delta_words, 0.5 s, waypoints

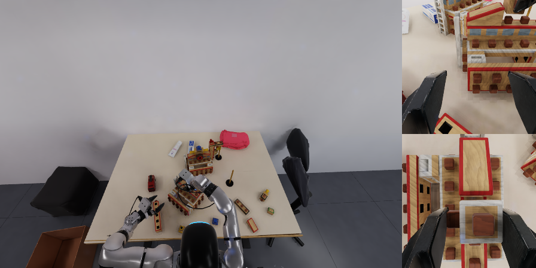R -72 853 416, -40 86 31, 61 0 79, 42. L -223 873 341, 61 26 75, 77 0 -63, 58. Camera 1004, 0 72 70, 100 -1 0

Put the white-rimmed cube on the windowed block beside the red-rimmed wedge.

R left 3 down 6 away 2 tipaway 0 close 42 L right 0 tipaway 0 open 1
